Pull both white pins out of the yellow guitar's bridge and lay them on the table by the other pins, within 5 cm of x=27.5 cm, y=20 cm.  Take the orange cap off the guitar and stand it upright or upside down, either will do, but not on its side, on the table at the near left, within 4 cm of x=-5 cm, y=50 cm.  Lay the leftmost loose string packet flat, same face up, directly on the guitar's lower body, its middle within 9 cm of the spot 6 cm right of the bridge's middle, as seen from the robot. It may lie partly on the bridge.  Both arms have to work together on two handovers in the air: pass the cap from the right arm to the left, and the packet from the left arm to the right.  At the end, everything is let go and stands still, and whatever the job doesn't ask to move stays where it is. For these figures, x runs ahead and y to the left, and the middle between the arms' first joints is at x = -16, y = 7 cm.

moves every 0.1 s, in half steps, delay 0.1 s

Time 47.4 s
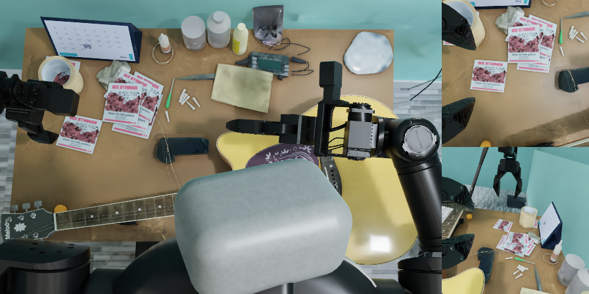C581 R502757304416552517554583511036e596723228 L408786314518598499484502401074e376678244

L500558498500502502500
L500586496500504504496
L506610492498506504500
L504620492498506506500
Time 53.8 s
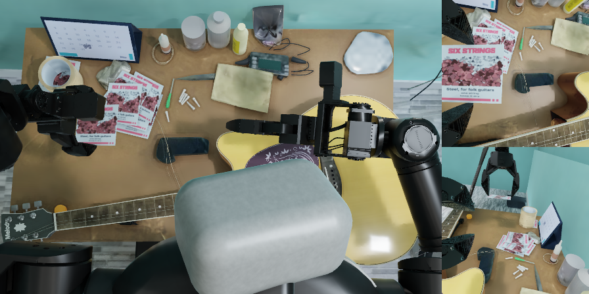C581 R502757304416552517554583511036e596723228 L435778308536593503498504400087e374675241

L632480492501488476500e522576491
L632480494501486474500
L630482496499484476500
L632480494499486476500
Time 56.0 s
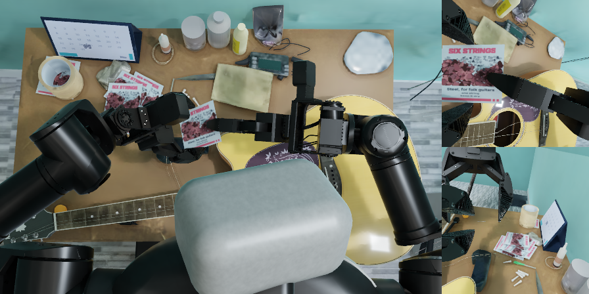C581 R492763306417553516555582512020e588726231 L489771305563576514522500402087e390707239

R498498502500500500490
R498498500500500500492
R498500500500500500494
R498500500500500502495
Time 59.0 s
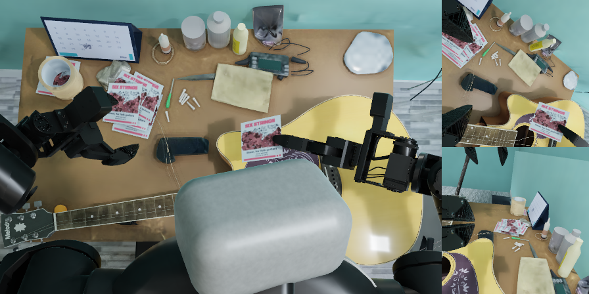C581 R528765298418548531552585504002e606715207 L453755305553581527545500410092e377687220

R643516465500522502500e516454423 L492500498
R642518461498522502500e509458434
R643514465498522504500
R643516465500522504500
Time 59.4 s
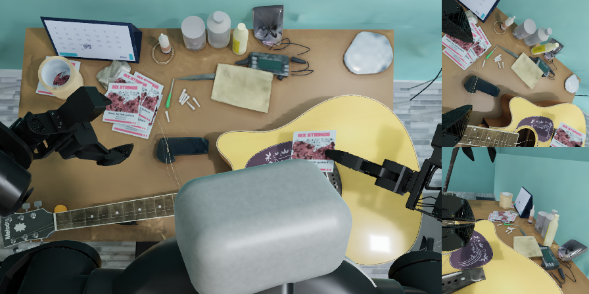C581 R556768291422545543549587497002e610705193 L451755305552581528546501411092e378687218

R645516467500522502500
R631528466498520502500
R617536471498520502500
R567554481498512502500e496512508
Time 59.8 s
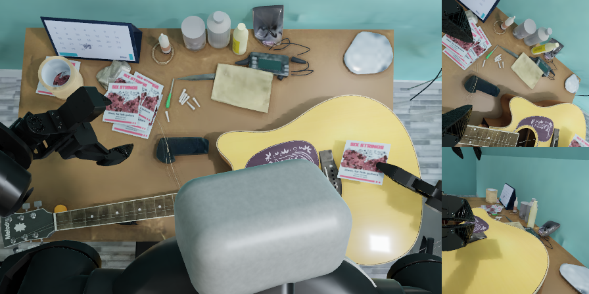C581 R583772284427542554545589491002e613699187 L451755305552581527546501411092e378687218

R528566493e491528522
R500546504
R498528504
R498510504
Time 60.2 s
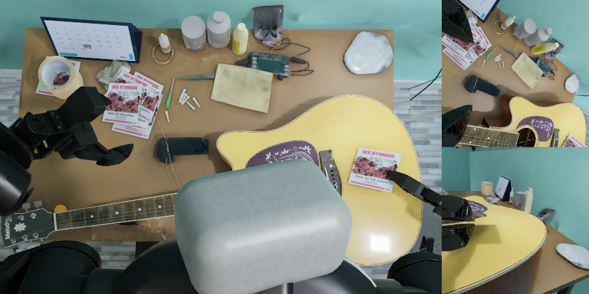C581 R589782282429543556545589488002e612701190 L451755305552581527546501411092e378687218

hold
hold
hold
R500500502502500500519
R500500502500500500519
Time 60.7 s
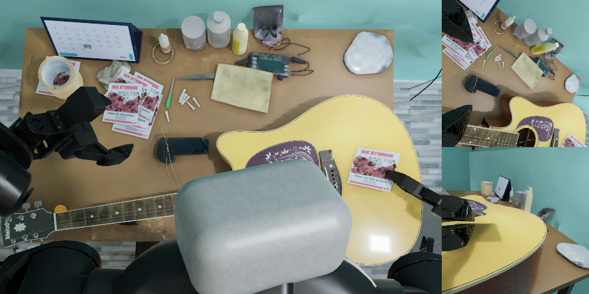C581 R589783283429543556544589489003e612702190 L451755305552581527546501411092e378687218

R500500500500500500516
R500500500500500500506
hold
hold
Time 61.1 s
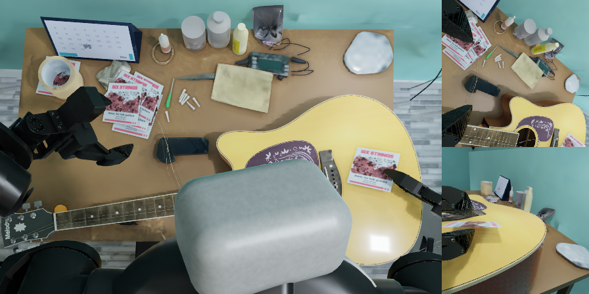C581 R589783283429543557545589489020e612702190 L451755305552581527546501411092e378687218

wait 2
R504502498498500494500
R510506496497500488500
R514506493497500484500
R516510491495500480500
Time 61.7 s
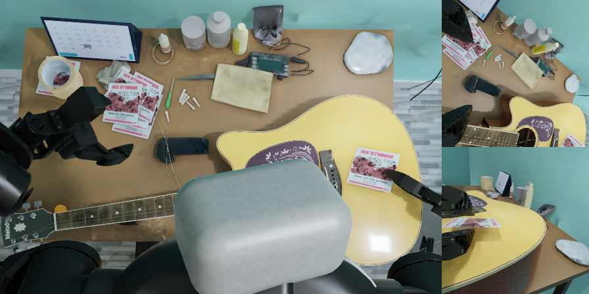C581 R590785282432547556549586487020e612701189 L451755305552581527546501411092e378687218

R518510491495500480500
R518508491495500480500
R521504487495500484500
R527500483497500488500
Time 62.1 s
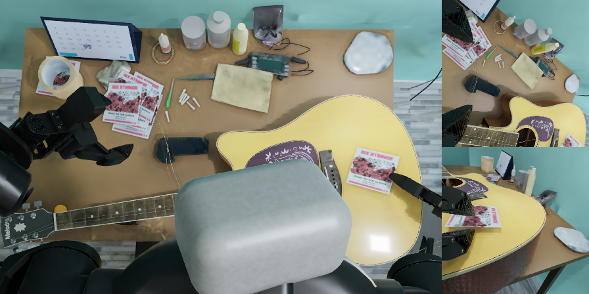C581 R593787280439558554561578484020e611699185 L451755305552581527546501411092e378687218

R529480479498500492500
R527456477
R519430481
R509414484
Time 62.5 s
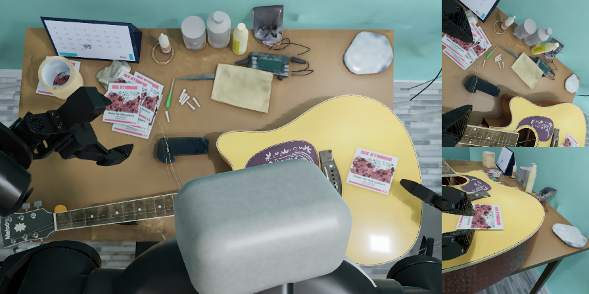C581 R598781276441561553564575483020e612695182 L451755305552581527546501411092e378687218

R506430492e491482474
R506456496e489494482
R504480500
R502492502
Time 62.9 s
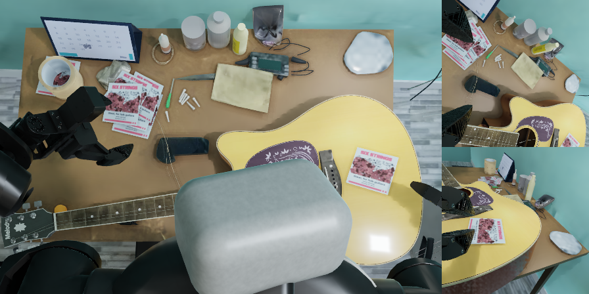C581 R598769274441562553564575483020e611691177 L451755305552581527546501411092e378687218

hold
hold
hold
hold
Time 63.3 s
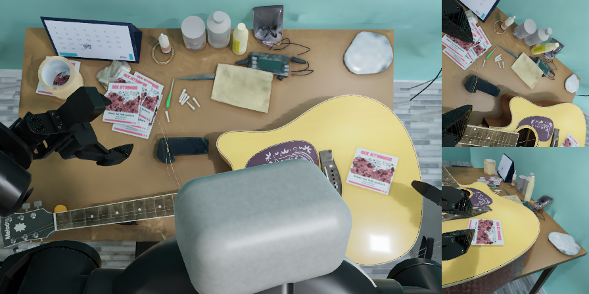C581 R598769275442562553564575483020e611691177 L451755305552581527546501411092e378687218

hold
hold
hold
hold
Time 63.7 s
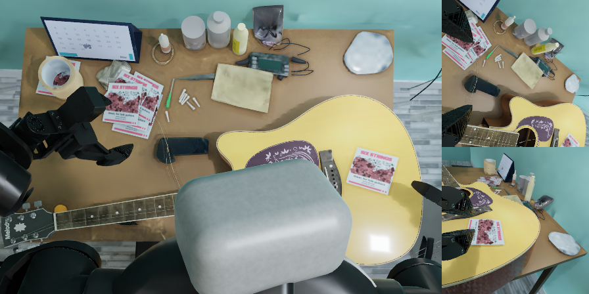C581 R599769274442562553564575483020e611691177 L451755305552581527546501411092e378687218

hold
hold
hold
hold
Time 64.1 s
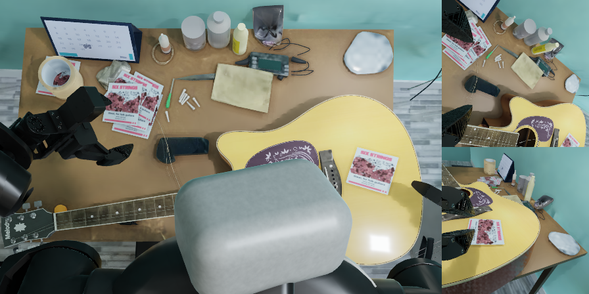C581 R599769274442562553564575483020e611691177 L451755305552581527546501411092e378687218

done
